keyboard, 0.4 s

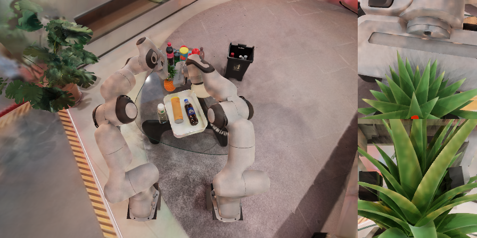R -61 991 900, -93 34 10, 11 0 99, 43. L -71 943 900, 50 87 4, 6 1 -100, 45. Camera 1251, 0 87 49, 100 0 0

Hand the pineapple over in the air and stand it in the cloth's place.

R> d1 w1 e1 z35 L> f1 s2 x7
